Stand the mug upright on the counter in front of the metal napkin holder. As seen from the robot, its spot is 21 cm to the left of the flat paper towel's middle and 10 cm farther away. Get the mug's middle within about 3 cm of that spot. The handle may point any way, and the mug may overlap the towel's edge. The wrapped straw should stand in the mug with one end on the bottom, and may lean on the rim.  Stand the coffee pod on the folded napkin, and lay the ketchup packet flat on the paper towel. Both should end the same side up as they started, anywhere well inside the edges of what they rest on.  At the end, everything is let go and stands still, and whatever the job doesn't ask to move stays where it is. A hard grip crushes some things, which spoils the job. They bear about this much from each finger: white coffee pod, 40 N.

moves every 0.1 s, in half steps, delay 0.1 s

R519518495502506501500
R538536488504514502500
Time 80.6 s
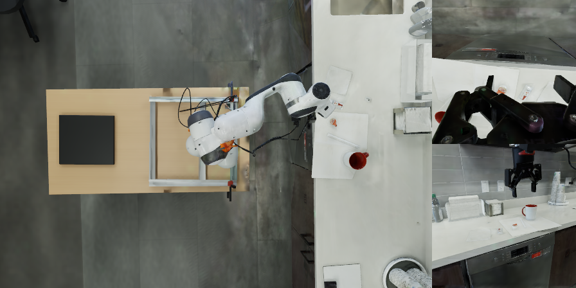C592 R608946275511598485496515599088e491863242

R560554482506520502492
R575568478507524503492
R585572476507526503494
R568550484506520502500
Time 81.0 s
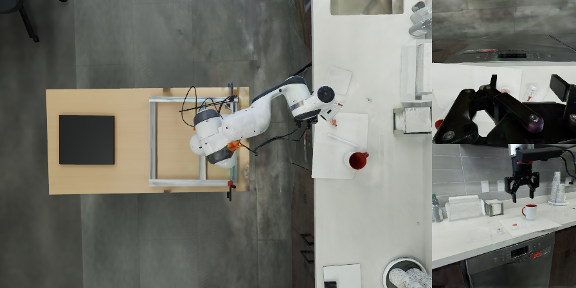C592 R614953273508599487504512599079e497862243

R570546485506520501495
R574544484504522500495
R580550480504524500495
R566540483503518499500
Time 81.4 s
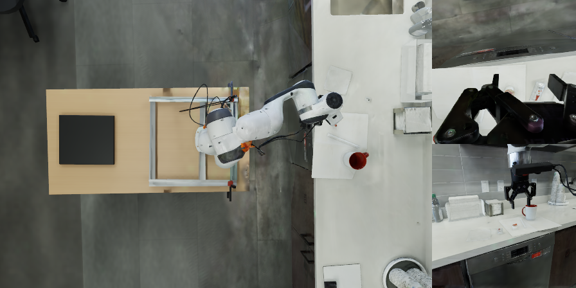C592 R622962271506599490514509599074e508861243

R571546483504518502495
R576550481504520502495
R584556478504524500495
R569542482503518499500
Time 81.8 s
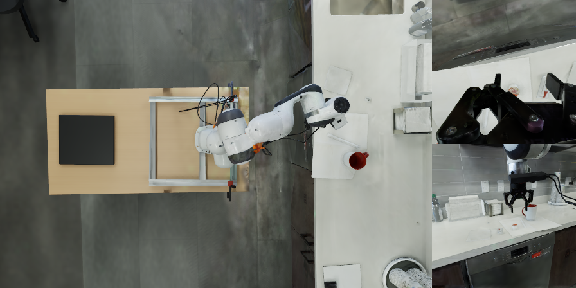C592 R630969269503600493523507597069e519862243

R572548481504520500495
R574550480504520500495
R581556479504524500495
R569544482502518501500
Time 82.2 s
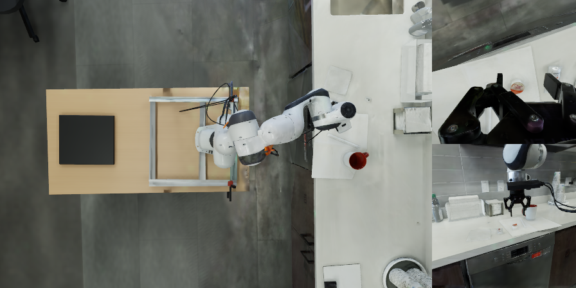C592 R638977266502600495533504594064e530863242

R569546482502516501500
R566544483502514501500
R564542484503514499500
R559538484501514498500
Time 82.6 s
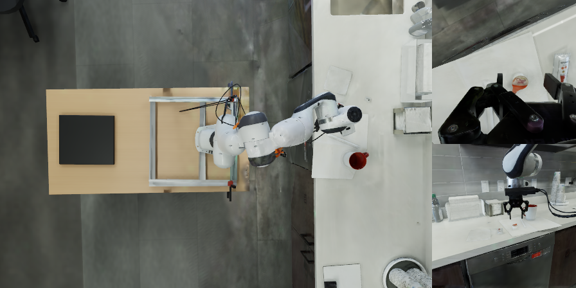C592 R645984264500600497540503592064e540867240

R553534484501512498500
R541522487499508497500
R535518489499508497494
R528516490499508497494
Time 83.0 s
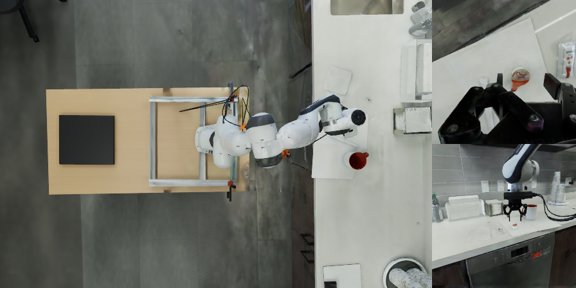C592 R651990263499600499545501589063e547870239

R526516490499508497500
R524516489499508497500
R524516489499508497500
R524518489501506498500
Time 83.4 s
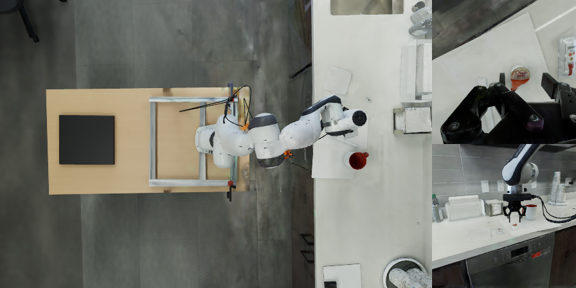C592 R652992263499600500548501588058e550871239

R523514488
R520508489
R517504492
R514500493
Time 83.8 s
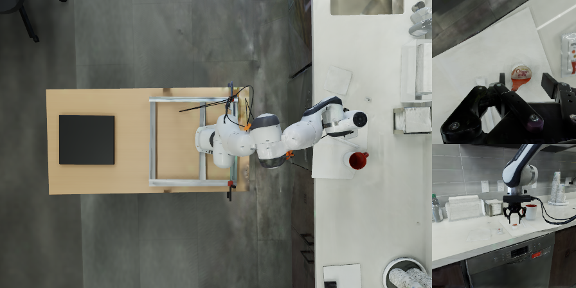C592 R653994263499600500548501587058e551872239

R514498493
R514498493
R511498494
R509500495
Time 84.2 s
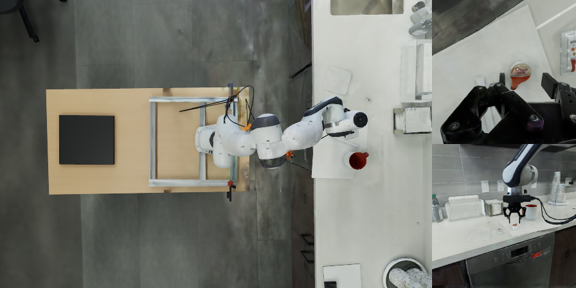C592 R654994262499600500549500587058e552872239

R504502495
hold
hold
hold
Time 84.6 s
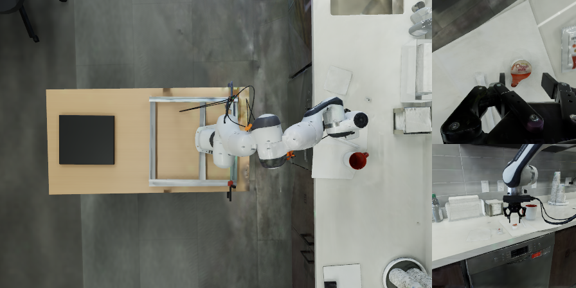C592 R655994262500600500549500587058e552873238

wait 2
R496512505
R493526510
R492540509
R492552509
R490546509
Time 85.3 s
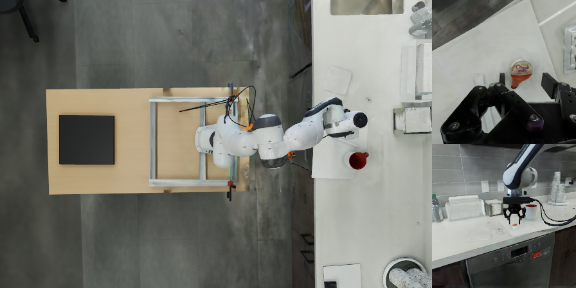C592 R656998262500600500549500587058e554874238

R491536507
R491520507498500499460
R491508505498500499460
R489502504498500499460
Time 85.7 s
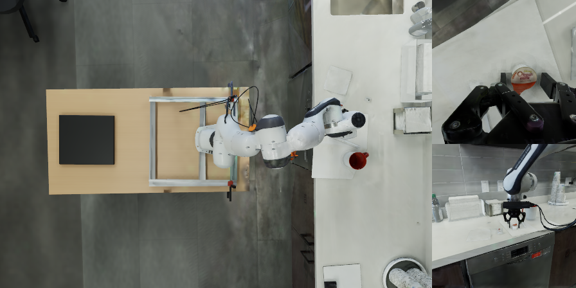C592 R656999262500600500549500587050e557875238

R489500504500500500460
R489500504500500500464
R489500504500500500467
R489500504500500500467
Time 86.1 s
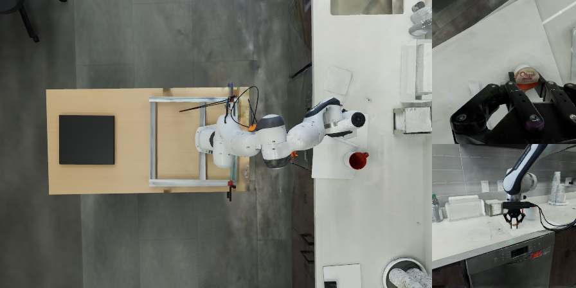C592 R656999262500600500549500587032e557875238

R490500502500500500467
R488500502
R489500500
R491500500
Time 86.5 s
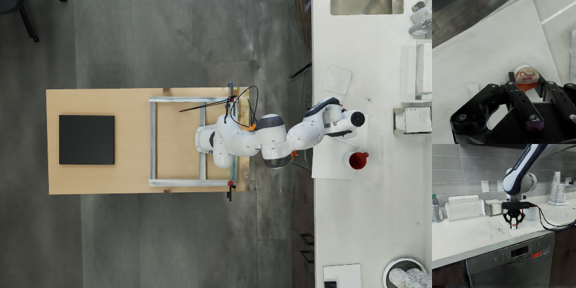C592 R655999263500600499549500587032e556875238

R494500499
R496476505
R500452511
R505448539499498502490
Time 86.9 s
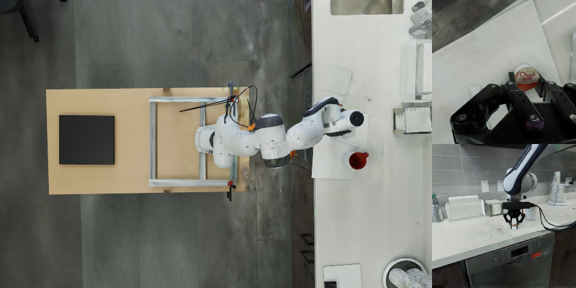C592 R655999263501600499549500587032e555874239

R507450569501496503490
R510458587501494503490
R513470600500492504490
R517480601500492504490
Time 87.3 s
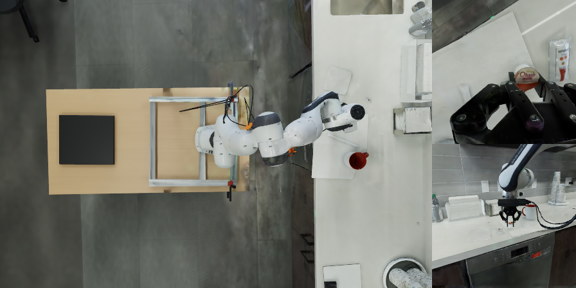C592 R654997271502600499547500588032e554873241

R523488597500490504490
R530496596500490504490
R533500595500490504490
R535502594498492504490
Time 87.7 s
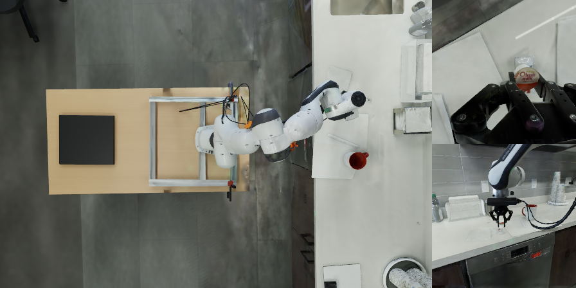C592 R654994288502600500542499591032e555875245

R537502597498492506490
R536500598498490506490
R537500597498490504490
R533500569498494504490
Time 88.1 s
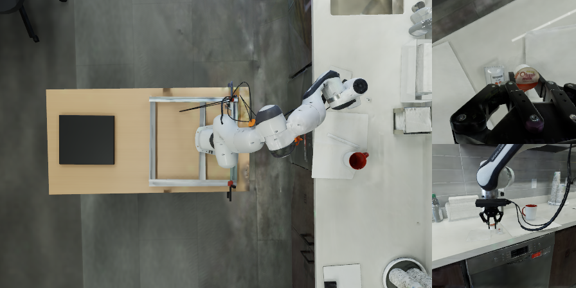C592 R656995302501600500538499593032e560879249

R534506558498494504490
R531510548497496503490
R531510548497496503490
R528510547498496504490
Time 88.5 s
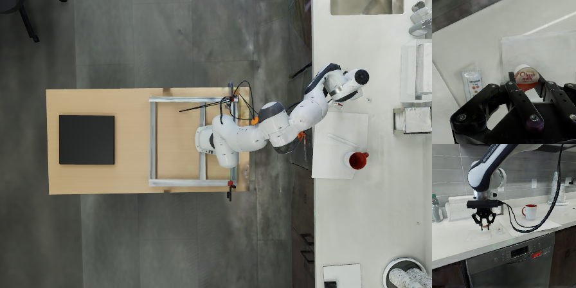C592 R657996310501600500535499593032e563882252

R526508542
R525512528
R523514517
R522516510
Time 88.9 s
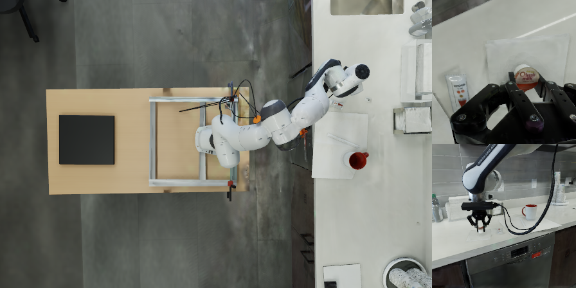C592 R658998316501600501534499594032e565885255

R521518507
R520516509
R520514509
R520508509
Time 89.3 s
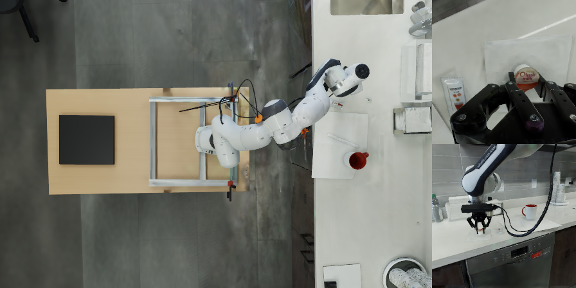C592 R658999316500600500534500594032e566886255

R521504507
R522500505
R522500505
R519500506
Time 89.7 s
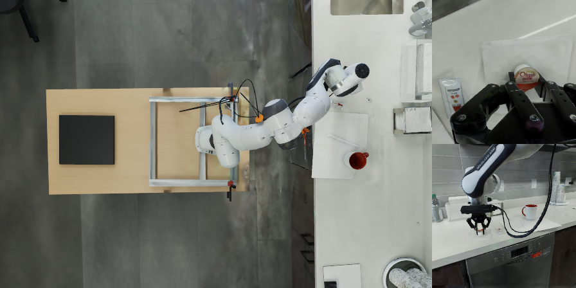C592 R659999316500600500534500594032e568888256

R514498504
R507498503
R502496501
hold
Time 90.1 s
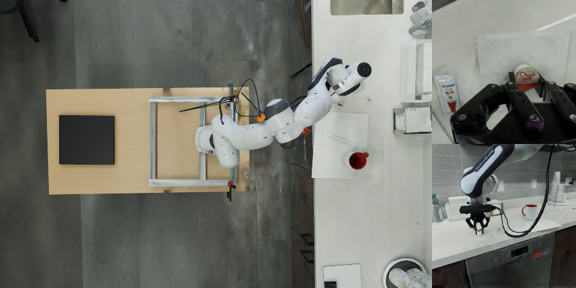C592 R661999317500600499534501594032e569889256

R497498497
R497498497
R497500497
R497500497
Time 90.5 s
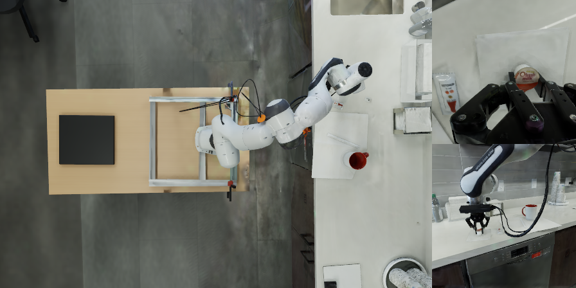C592 R662999317500600500534500594032e569890256

R496500498
R496500498
R496500498
R496500498
R496500498
R496500498
R496500498
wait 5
R501496498498498499526
R501496498498498499526
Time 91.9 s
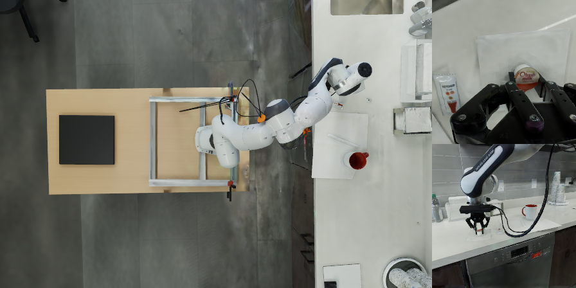C592 R661999317499600499534501594032e569890256

R498498499500498500526
R498498499500500500519
R498500499500500500509
hold
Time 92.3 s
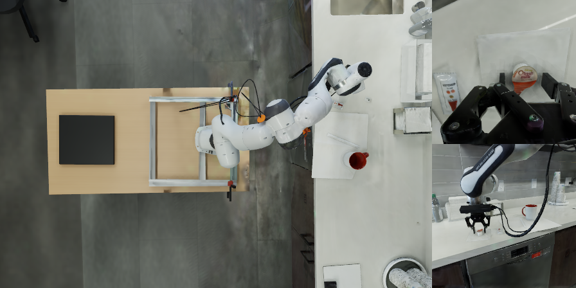C592 R661999317500600499534501594059e569889256

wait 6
R502474501
R502446501
R499436473
R494434447499498502500
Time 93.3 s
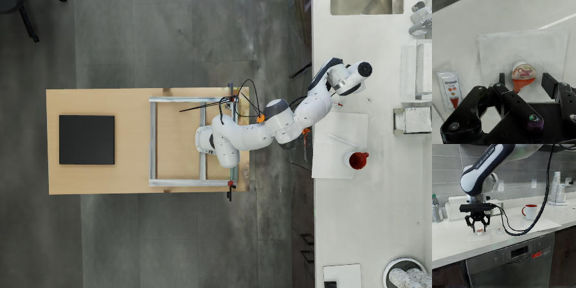C592 R662997316501600499534501594059e567887255

R490446437
R484468421502496505500
R481486413504496506500
R479498408504496506500
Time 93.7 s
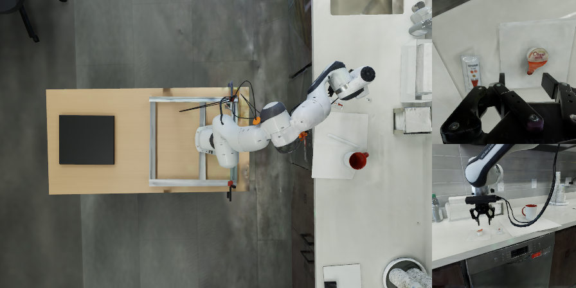C592 R662990307502600497533502595059e564883252

R482508411505496504500
R485514424506496501500
R490516439507496499500
R490516452507496499500
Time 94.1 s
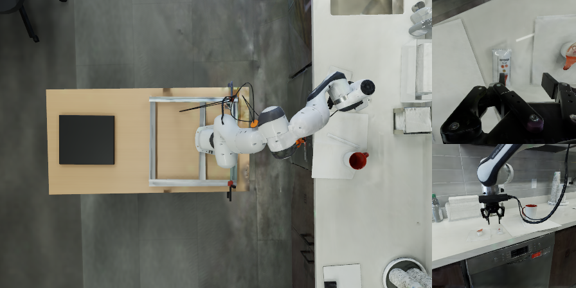C592 R660992291499600497531503595059e561879246

R494512465505498498500
R495512481
R499514493
R501516498507498499500
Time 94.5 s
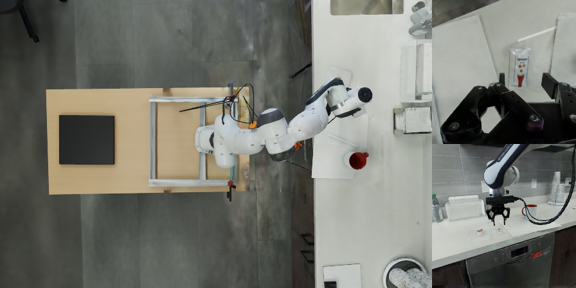C592 R659994286499600497530503595059e559878245

R504518502507498499500
R506518501
R509520500
R510518502
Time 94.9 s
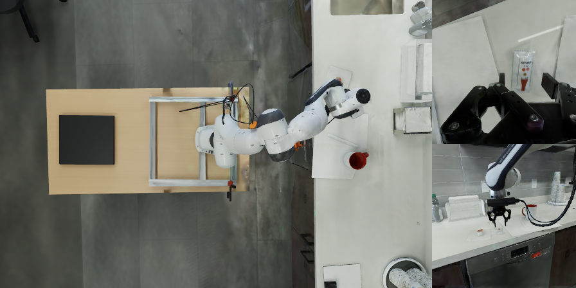C592 R658997285499600497529503596059e559878244

R511514505
R512510507
R514508508
R514508508
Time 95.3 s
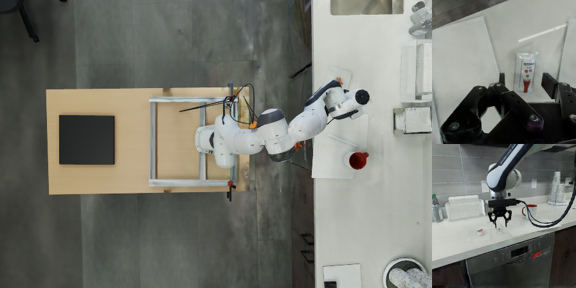C592 R657997284500600497529503596059e559878244

R512508507
R508508506
R507506505
R505502504
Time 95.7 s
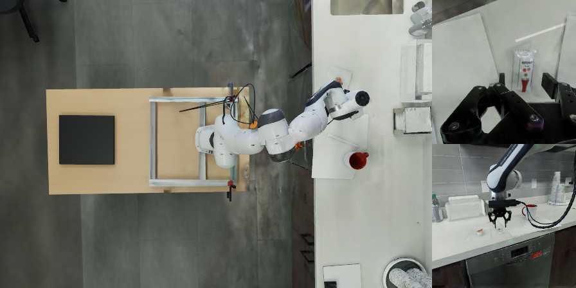C592 R658998285500600499529501596059e560878244

R506498502
R506496502
R504496502
hold
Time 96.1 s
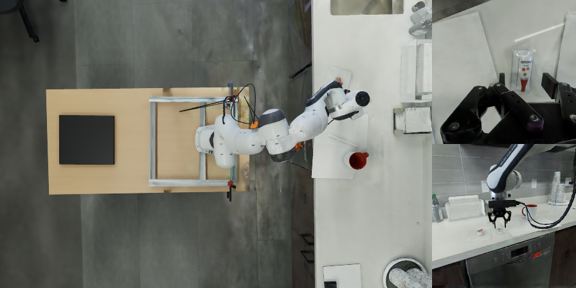C592 R659998285500600500529500596059e560879244

hold
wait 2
R499514502499502502500
R503528503499504502500
R503532503497504501490
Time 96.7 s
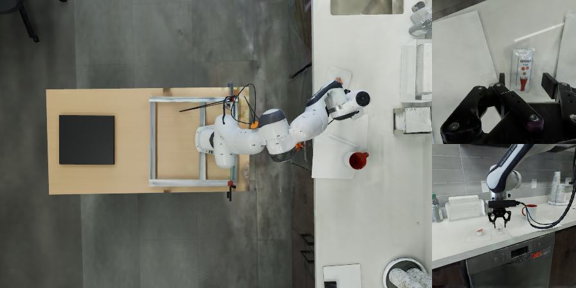C592 R659999285500600500529500596059e561879244

R506530502498504499490
R507524503498504499490
R508518501
R508514501497504497495
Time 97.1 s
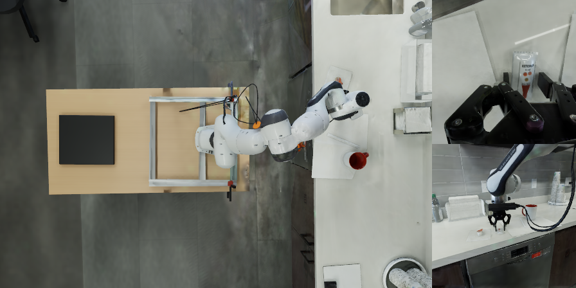C592 R659999286498600500529500596047e563881244

R508510501498504495500
R506510501498504495500
R504512500497504497500
R504512500497504497474
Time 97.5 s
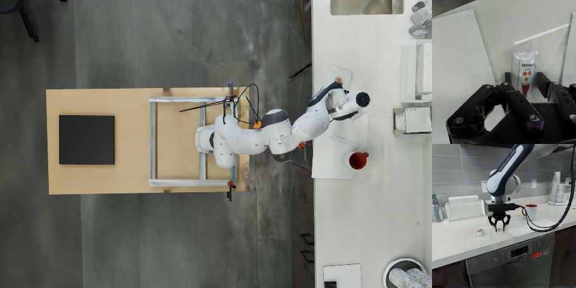C592 R659999286498600501529500596043e564881244

R504512500497504497474
R502512501497504497477
R502514501497504497482
R501514503497504497483
